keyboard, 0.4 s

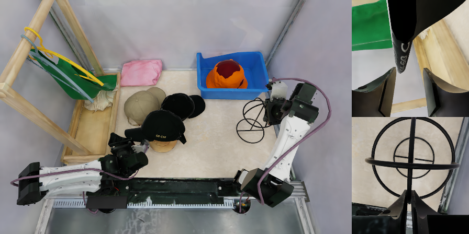R 362 715 405, -10 80 60, 98 -1 18, 6. L -294 816 364, -20 21 96, 14 97 -18, 40. Camera 983, -2 87 50, 100 2 0

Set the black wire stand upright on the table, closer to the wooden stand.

R> a48 w12 q4 l1 x6
